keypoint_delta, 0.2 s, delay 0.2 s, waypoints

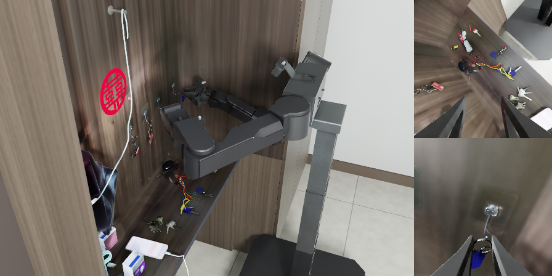R -108 1022 1884, -93 -2 36, 35 -25 90, 22. L -88 967 1397, 20 83 53, 38 43 -82, 44. Camera 1355, 0 56 83, 100 0 0

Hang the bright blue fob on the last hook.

R504502505508492522492503481 L499499500503502496498499503
